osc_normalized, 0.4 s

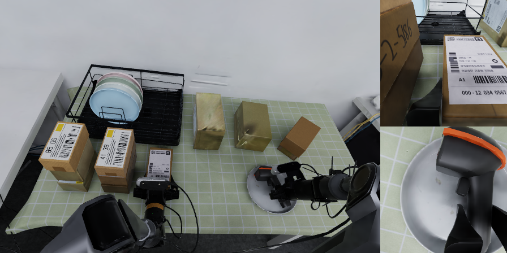R 257 -423 31, 33 6 -94, 17 -98 0, 39. L 337 -4 27, 91 -11 -40, -13 -99 -2, 79. Camera 0 4 765, 60 -16 -79, -12 -99 11

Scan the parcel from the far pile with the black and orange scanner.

[-0.002, 0.000, 0.002, 0.000, 0.000, -0.001, 1.00, 0.008, -0.003, 0.020, -0.013, -0.023, 0.008, 0.10]
